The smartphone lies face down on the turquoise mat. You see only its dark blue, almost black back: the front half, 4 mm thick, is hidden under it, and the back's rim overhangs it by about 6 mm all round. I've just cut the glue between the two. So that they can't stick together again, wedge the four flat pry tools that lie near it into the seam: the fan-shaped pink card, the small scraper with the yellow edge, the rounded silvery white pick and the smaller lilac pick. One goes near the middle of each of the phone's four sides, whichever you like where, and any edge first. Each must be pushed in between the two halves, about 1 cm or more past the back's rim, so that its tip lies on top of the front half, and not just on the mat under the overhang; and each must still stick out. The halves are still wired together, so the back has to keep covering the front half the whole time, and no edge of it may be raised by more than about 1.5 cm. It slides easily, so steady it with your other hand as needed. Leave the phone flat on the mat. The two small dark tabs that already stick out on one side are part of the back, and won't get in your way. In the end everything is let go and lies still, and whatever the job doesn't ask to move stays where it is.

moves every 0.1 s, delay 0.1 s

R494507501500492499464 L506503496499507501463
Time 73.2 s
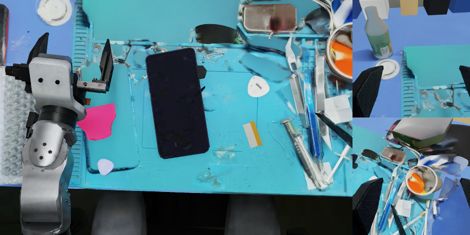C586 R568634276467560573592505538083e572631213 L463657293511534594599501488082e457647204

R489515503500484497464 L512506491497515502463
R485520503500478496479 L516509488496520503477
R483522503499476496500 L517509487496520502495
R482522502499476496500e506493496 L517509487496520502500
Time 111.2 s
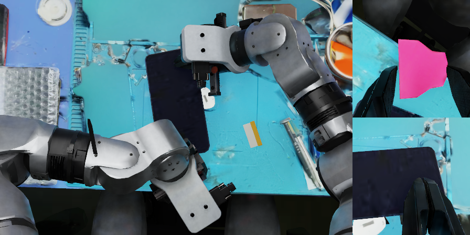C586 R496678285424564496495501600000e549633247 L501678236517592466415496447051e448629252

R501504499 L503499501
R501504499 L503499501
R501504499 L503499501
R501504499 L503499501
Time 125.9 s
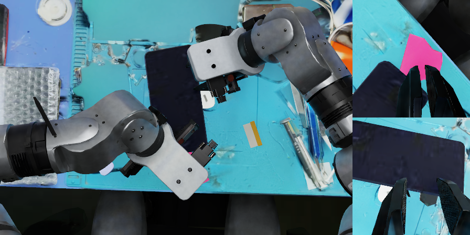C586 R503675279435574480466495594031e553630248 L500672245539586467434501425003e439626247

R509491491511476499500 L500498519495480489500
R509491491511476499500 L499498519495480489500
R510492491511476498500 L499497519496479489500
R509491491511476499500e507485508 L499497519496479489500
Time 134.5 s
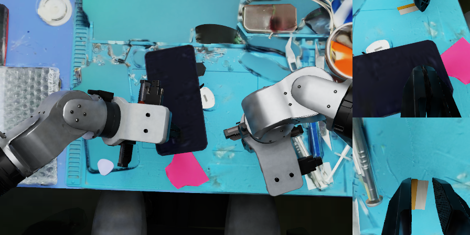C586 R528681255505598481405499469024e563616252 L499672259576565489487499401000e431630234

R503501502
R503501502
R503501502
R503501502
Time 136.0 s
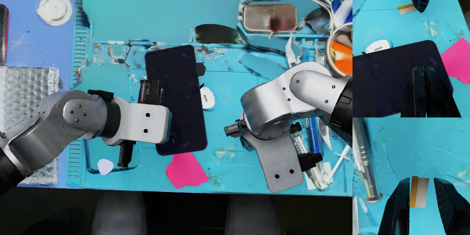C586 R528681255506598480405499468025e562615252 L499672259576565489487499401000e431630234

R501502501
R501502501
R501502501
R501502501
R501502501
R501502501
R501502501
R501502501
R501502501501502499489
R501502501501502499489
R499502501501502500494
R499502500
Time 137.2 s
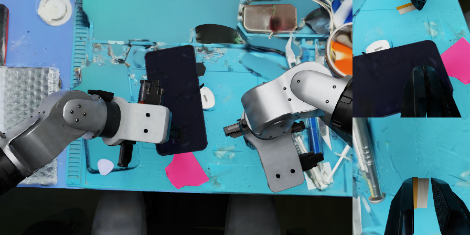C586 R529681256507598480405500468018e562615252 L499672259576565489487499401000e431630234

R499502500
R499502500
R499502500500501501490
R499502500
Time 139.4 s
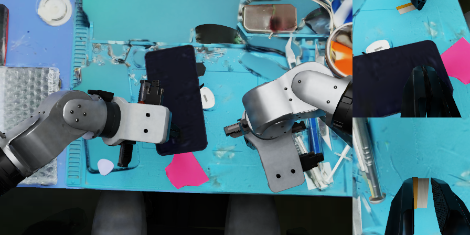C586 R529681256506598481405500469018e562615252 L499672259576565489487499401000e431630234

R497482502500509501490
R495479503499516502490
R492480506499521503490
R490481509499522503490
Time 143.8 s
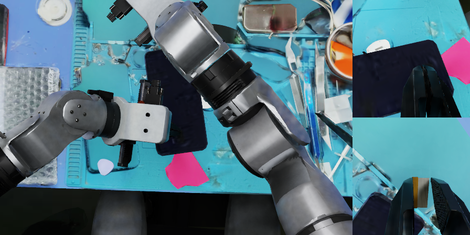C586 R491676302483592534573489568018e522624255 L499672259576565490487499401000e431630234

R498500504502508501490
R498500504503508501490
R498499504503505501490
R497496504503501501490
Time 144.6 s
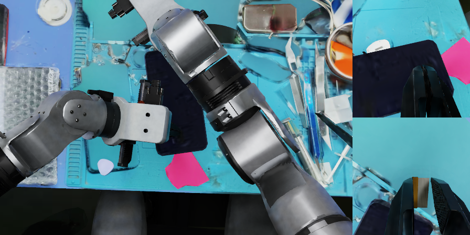C586 R492679302486592536581490558018e520625254 L499672259576565490487499401000e431630234

R496494504503499500490
R497496503
hold
hold
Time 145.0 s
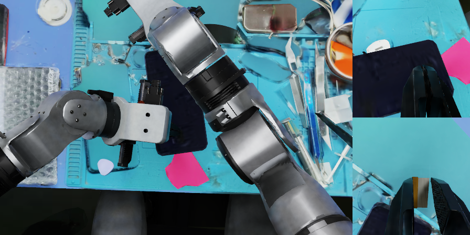C586 R490677303485591538580488559018e520625254 L499672259576565490487499401000e431630234

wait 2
R500499498
R501498496
R501498494
R500499494
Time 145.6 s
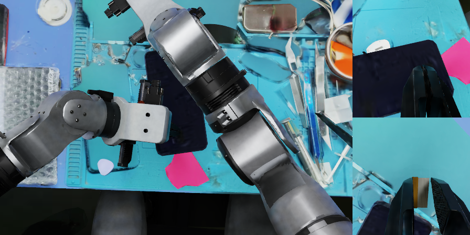C586 R491677303486591538580488559018e520626253 L499672259576565490487499401000e431630234

R501499495
R501500495
R500500494
R500500494
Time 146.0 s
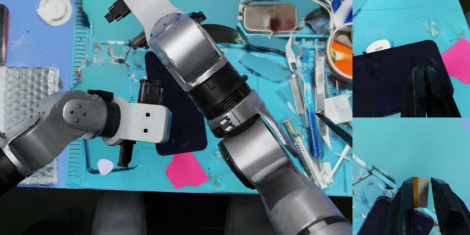C586 R491677301486591538580488559018e521627252 L499672259576565490487499401000e431630234

R500500496
R499501497
R499501498
R500501498
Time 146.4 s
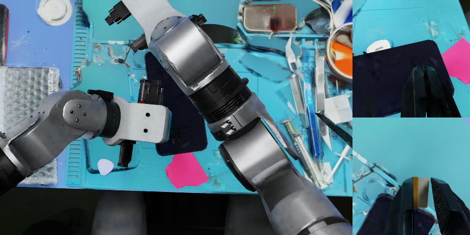C586 R491676300486591539580488559018e521628251 L499672259576565490487499401000e431630234

R500501498
R500501498
R500502498
R500501498
hold
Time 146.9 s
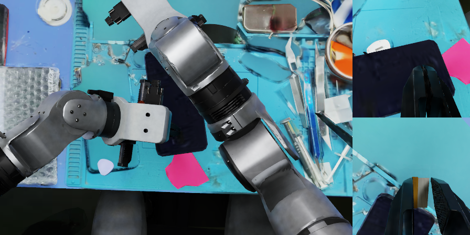C586 R491676300486591539580488559018e521628251 L499672259576565490487499401000e431630234

hold
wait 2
R500501499
R500502498
R500502497
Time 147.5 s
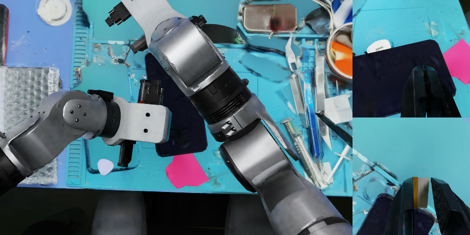C586 R491677300486591538580488559018e521629251 L499672259576565490487499401000e431630234

R500501497
R500500498
hold
R500500502 L500505499
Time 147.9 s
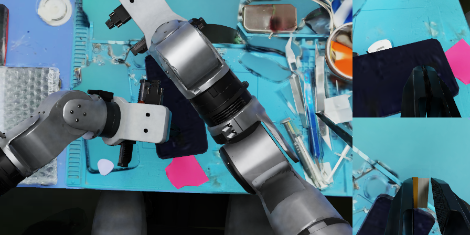C586 R491677299486591538580488559018e521629251 L499672259576565490487499401000e431630234

R499500505 L500509498499501500500
R499500505 L500509499
R499500506 L498509498
R499499506 L499508498
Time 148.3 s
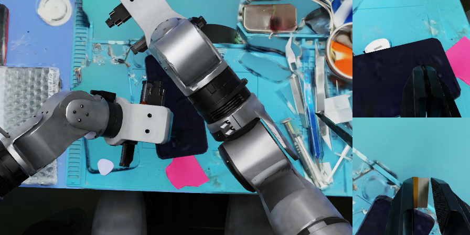C586 R491677300486592537580488559018e521628251 L500673258576564489486499401000e432631234

R499499507 L499508498
R499499506 L499507498
R499500505 L498505499
R500501504 L498503499
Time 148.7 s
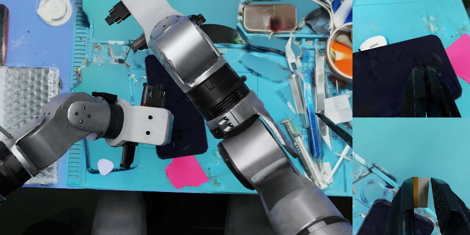C586 R491678300486592537580488559018e521627252 L500675258576564488486499401000e433631233

R500501504 L498503499
R499501504 L498503499
R500501503 L498503499
R500500503 L499503499
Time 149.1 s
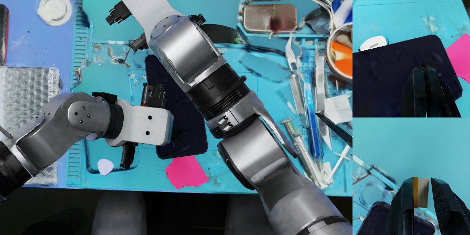C586 R491679301486592537580488559018e520627252 L500675258576564488486499401000e433631233

R500499503 L499503499
R500499503 L499502499
R500499503 L499502499
R500498503 L499502499
R500499503 L499502499
R500499503 L499502499
R500499503 L499502499
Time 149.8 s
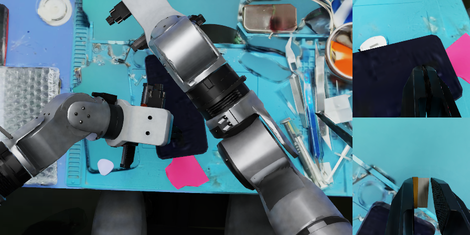C586 R491679301486592537580488559018e520627252 L500675258576564488486499401000e433631233

R499498502 L499502499
R501499500 L499502499
L499502499
L499502499
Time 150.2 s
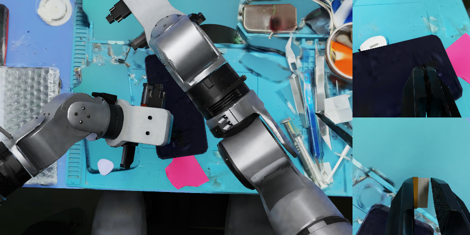C586 R491679302486591538580488559018e520627252 L500675258576564488486499401000e433631233

L499502499
R500500497 L498502499
R500501494 L498503499
R501501492 L498503499
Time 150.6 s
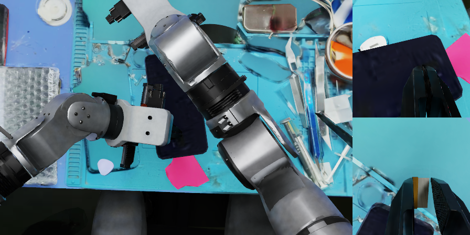C586 R491679301485591538580488559018e521628252 L500675258576564488486499401000e433631233

R501501492 L498503499
R501500494 L498503499
R500501497 L498502499
R500501498 L498503499
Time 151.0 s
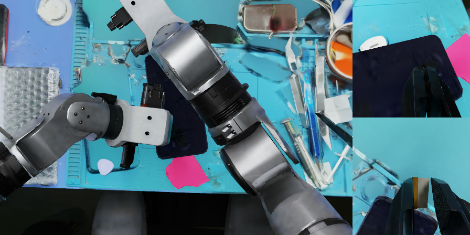C586 R491679299485591538580488559018e521630250 L500675258576563488486499401000e433631233

R500502499 L498503499
R500502499 L498502499
R500499499 L498502499
R500497499 L498502499
R500494499 L498502499
R499492500 L499502499
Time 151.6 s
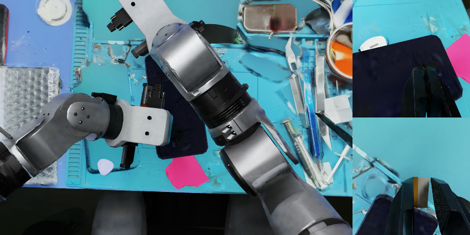C586 R491678299486591538580488559018e521630250 L500675258577563488486499401000e433631233

R499494500 L498503499
R498496500 L498503499
R498498500 L498503499
R498498501 L498503499
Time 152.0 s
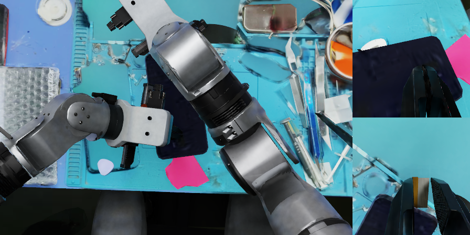C586 R492677299486591538580488559018e521630250 L500675258577563488485499401000e433631233

R498498501 L498503499
R498498500 L498503499
R498498500 L498503500
R498498501 L498503500
R498499500 L498503500
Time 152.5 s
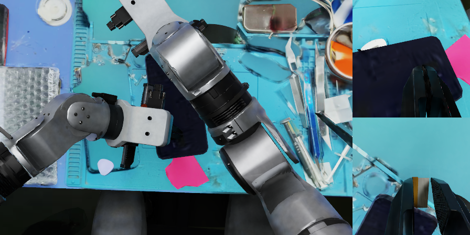C586 R492677299486592538580488559018e521629251 L500675258577563488485499401000e433631233

L498503500
L498503500
L498503500
L497503500
L498503500
R500500498498499500490 L498503500
R500501496495500499490 L498503500
R502502495493500499490 L497503500
R504504493492501498490 L497504500
R504506491491500498490 L497504500
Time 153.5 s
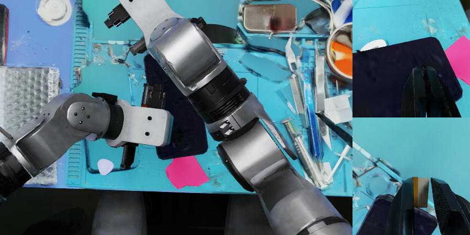C586 R491676299486593535580489559018e520627252 L500675258577563488485499401000e433631233

R504507489489500498490 L497504500
R504507489491500498490 L497504500
R504507490493501499490 L497504500
R504508491495501499490 L497504500
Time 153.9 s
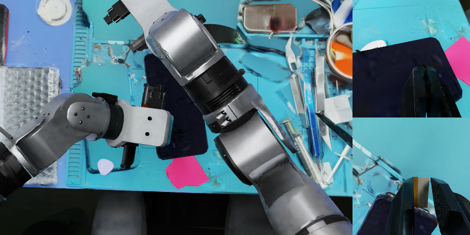C586 R491676298487594531580491560018e520625253 L500675258577563488485499401000e433632233

R503509491495500499490 L497504500
R503509491495500499490 L497504500
R504508492496500499490 L497504500
R504506493496500499490 L497504500
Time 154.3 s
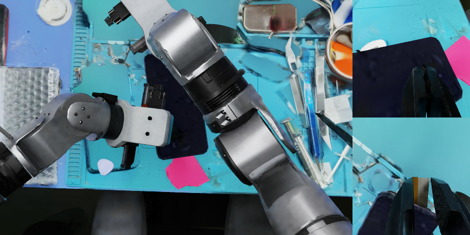C586 R491677297487595529580493560018e520625253 L500675258577563488485499401000e433632233

R503505494497500499490 L497503500
R504505494496500499490 L497503500
R504505494497500499490 L497503500
R504504494497500499490 L497503500
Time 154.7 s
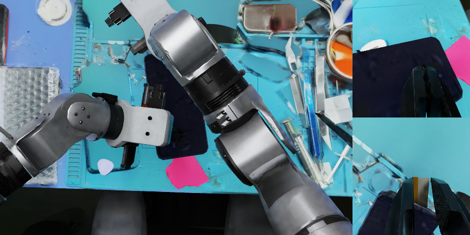C586 R491678297487595528580493560018e520625253 L500675258577563488485499401000e433632233

R502502498 L497503500
L497503500
L498503500
L498503500
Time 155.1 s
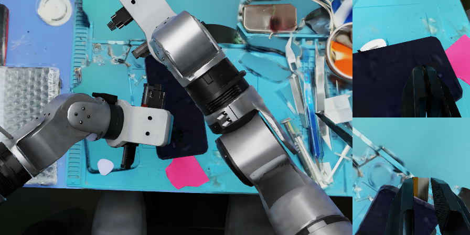C586 R492679295487596526580494560018e520626253 L500675258577563488485499401000e433632233

L498502500
L498502500
L498502500
R500499501500500500514 L498502500
R500499501500500500507 L498502500
L498502500
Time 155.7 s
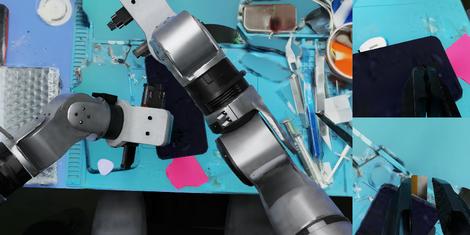C586 R492679295487596526579494560024e520626253 L500675258577563488486499401000e433632233

L498502500
L498502500
L498502500
L498502500
L498502500
L498502500
L498502500
L498502500
L498502500
L498502500
L498502500
L498502500
L498502500
L498502500
L498502500
L498502500
L498502500
R500494501 L496492499
R500488502 L495483499
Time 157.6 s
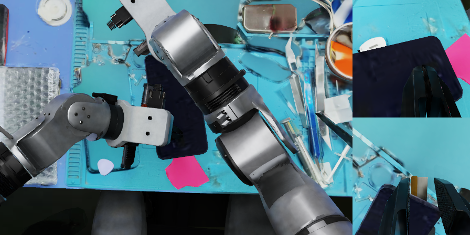C586 R492679296487596526579494560025e520626253 L500675258576563488486499401000e432631233

R501483500502494504500 L485481494500497507500
R502482498503487508500 L480481490501495510500
R502487491504482511520 L476484486502494512540
R499492483504479512520 L474488486502494512540
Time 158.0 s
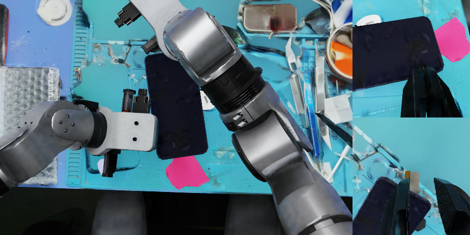C586 R494674296480594526575497566029e526627254 L491673255566574491493495400005e427625231

R498496479504479513511 L473491486503494512528
R498495481505479514500 L472492487503494513509
R497495481504479514500 L473497488502494513500
R498495482504479514500 L474501488502494513500
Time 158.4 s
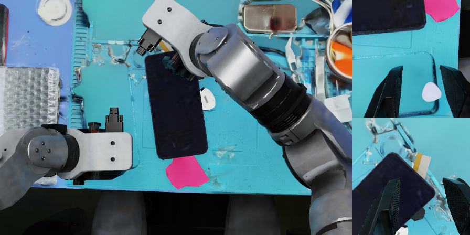C586 R497674289460589523556504583044e542632250 L476673249547588498505495400039e421615225

R499495482504480514500 L480505490502494513500
R499495482504481515500 L484506493502494514500
R500494483505481515500 L494503497502497508500
R501494485505481515500
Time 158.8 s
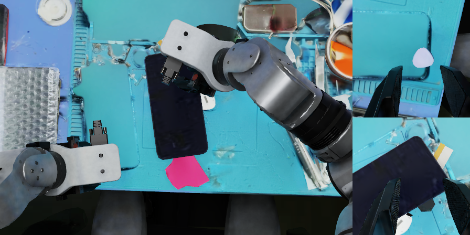C586 R498675283445582515537507593044e553632247 L468676246532595502514497401039e420612223

R502495486505481514500 L505498500
R503495487505481514500 L506497501501501498500
R504497494505489509500 L506497501501502497500
R504497495504490508500 L505497501501501498500
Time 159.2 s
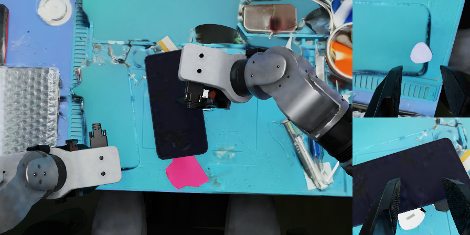C586 R498674276430571504513508599044e560631242 L468676245530595502515498401039e420613224

R505498494504490507500 L504498501
R508499495504490507500 L502499501
R505499498503494505500
R505499500502496504500
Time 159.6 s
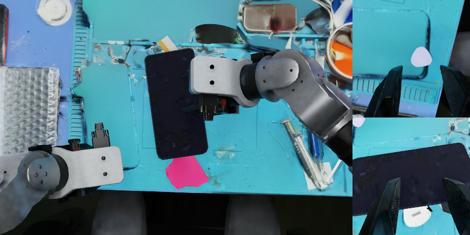C586 R499673273423564496499505600044e562631240 L469676246531595503514499401039e421613224

R505499499502496504500
R506499498502495504500
R506499498503495504500
R506500498503495504500
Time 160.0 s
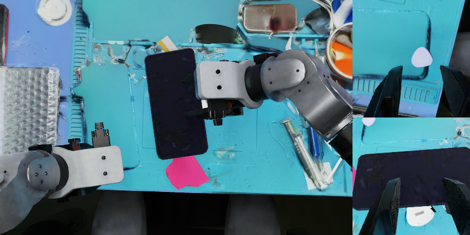C586 R499673271421561492492503600044e562631239 L469676246531595503514499401039e421613224

R505500499502496503500
R504500501
R503500502 Le499495502
R502499503 Le499495502
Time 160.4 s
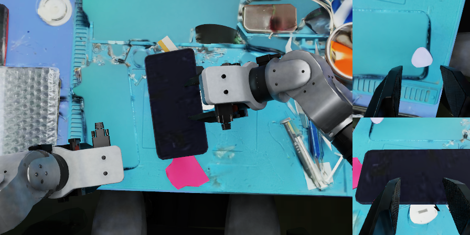C586 R500673270420559488487502599044e562631239 L469675246531595504514499401039e421613224

R502499503 L499501497
R502499503 L499502498
R502499503
R502500503
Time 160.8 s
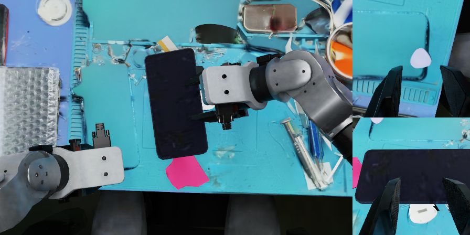C586 R500673270420559489487501599044e562631239 L469675246532595503514498401039e421613225

R501500502
hold
hold
hold
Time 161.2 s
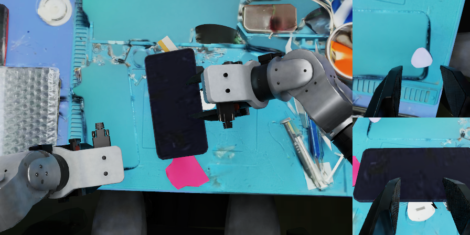C586 R501673271420559490488501599044e562631239 L469676246531595503514499401039e421613225

hold
L500503500
L500506499
L500508499500501500500
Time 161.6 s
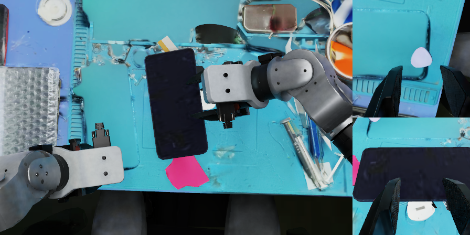C586 R501673271420559490488501599044e562631239 L469676246531595503514498401039e421613225

L501507500
L500507498
L499507497
L498506497
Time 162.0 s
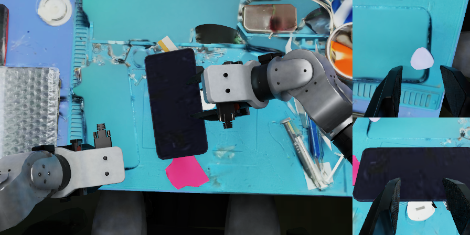C586 R501673271420559490488501599044e562631239 L469679245531595502513498401039e421614225

L499504499
L499503499
L498503498
L498503498
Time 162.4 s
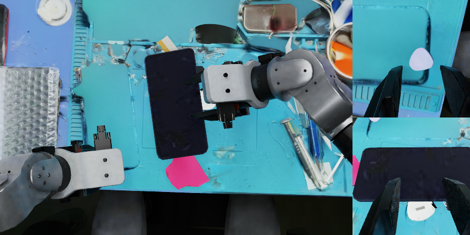C586 R501673271420559490488501599044e562631239 L469679245532595503512499401039e421614224

L498503498
L498503498
L498503498
L498503498
L498503498
L498503498
L498503498
L498503498
L498503498
L499503498499499500482
L501503499499499500482
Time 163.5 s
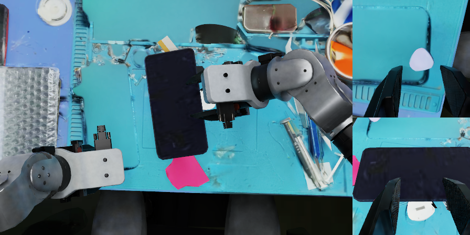C586 R501673271420559490488501599044e562631239 L469679246532595504513500401035e421614224

L501502497498500501482
L500502496498500501488
L500502496499500500489
L500502496499500500489
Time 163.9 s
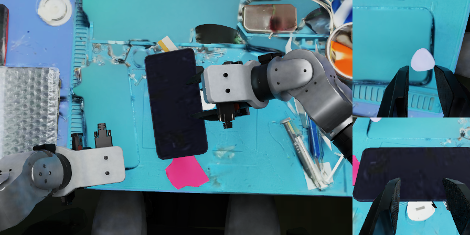C586 R501673271420559490488501599044e562631239 L469679246532595504513500401025e421614225

L500502496
L500502496
L500502496
L500502496
L500502496
L500502496
L500502496
L500502496
L500502496
L500502496
L500502496
L500502496
L500502496
L500502496
L502494501
L504485505
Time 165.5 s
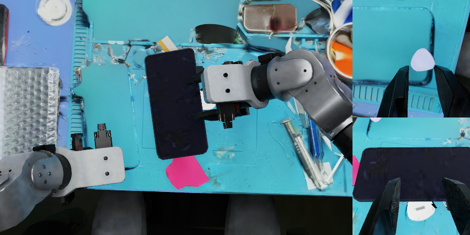C586 R501673271420559490488501599044e562631239 L469679246532595504513500401025e421615225

L510484519499500501490
L516487530500500502490
L512494527499499503490
R500503500 L507499523498498505490
